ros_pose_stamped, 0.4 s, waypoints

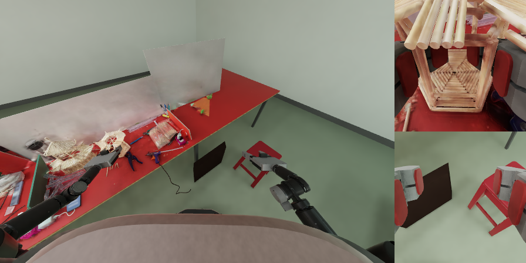R 538 -407 60, 75 0 -67, -1 -100 -2, 106. L 586 670 74, 86 26 -43, 29 -96 0, 23. Base. Camera 81 1 808, 67 2 -74, 1 -100 -1
right_pose: {position: {x: 0.5379, y: -0.4071, z: 0.0600}, orientation: {x: -0.913, y: 0.009, z: -0.409, w: 0.004}}
right_gripper: {position: 0.1060}
left_pose: {position: {x: 0.5860, y: 0.6699, z: 0.0741}, orientation: {x: -0.838, y: -0.123, z: -0.526, w: 0.079}}
left_gripper: {position: 0.0228}
base: {forward: 0.0000, left: 0.0000, turn_left: 0.000}

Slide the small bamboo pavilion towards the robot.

right_pose: {position: {x: 0.5380, y: -0.4069, z: 0.0600}, orientation: {x: -0.913, y: 0.009, z: -0.409, w: 0.005}}
left_pose: {position: {x: 0.5868, y: 0.6692, z: 0.0742}, orientation: {x: -0.837, y: -0.121, z: -0.528, w: 0.076}}
left_gripper: {position: 0.0199}
